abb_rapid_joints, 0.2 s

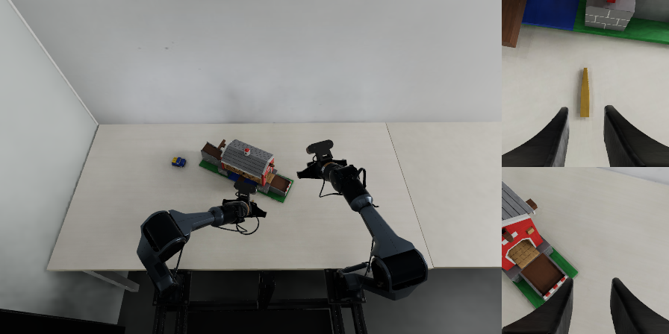R joints 17 75 -57 0 35 -1, 352 -199 243, 67 15 -73, 26 -96 4, 30. L joints -54 101 -50 41 24 -70, 277 32 69, 49 -17 -86, -33 -94 0, 27. Camera -170 17 1070, 53 0 -85, -1 -100 -1
T_ROB_R: MoveAbsJ [16.9,75.3,-57.5,0.4,34.7,-0.8], vmax, fine, tool0;
T_ROB_R: g_MoveTo 29.5;
T_ROB_L: MoveAbsJ [-53.7,100.6,-50.5,41.5,24.3,-69.9], vmax, fine, tool0;
T_ROB_L: g_MoveTo 27.1;

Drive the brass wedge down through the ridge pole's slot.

T_ROB_R: MoveAbsJ [16.7,75.2,-57.8,1.1,34.8,-1.3], vmax, fine, tool0;
T_ROB_R: g_MoveTo 30.0;
T_ROB_L: MoveAbsJ [-53.9,101.0,-49.9,41.5,24.1,-69.3], vmax, fine, tool0;
T_ROB_L: g_MoveTo 28.1;
